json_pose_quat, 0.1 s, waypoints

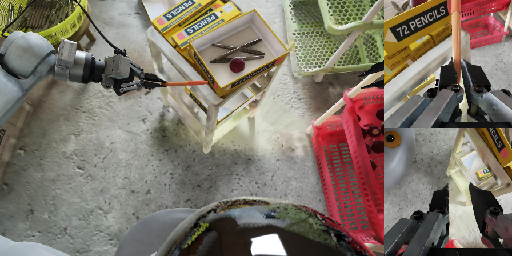R 433 -280 699, -5 63 -78, 97 23 12, 22. L 441 141 583, 10 -90 -43, -98 -2 -19, 8. Camera 115 38 1232, 32 3 -95, 11 -99 0
{"right": {"position": [0.433, -0.280, 0.699], "rotation": [0.221, -0.569, -0.752, -0.249], "gripper": 0.022}, "left": {"position": [0.441, 0.141, 0.583], "rotation": [0.312, 0.567, -0.627, 0.435], "gripper": 0.008}}

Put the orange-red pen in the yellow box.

{"right": {"rotation": [0.222, -0.570, -0.751, -0.248], "gripper": 0.023}, "left": {"position": [0.476, 0.107, 0.632], "rotation": [0.283, 0.554, -0.659, 0.422], "gripper": 0.000}}
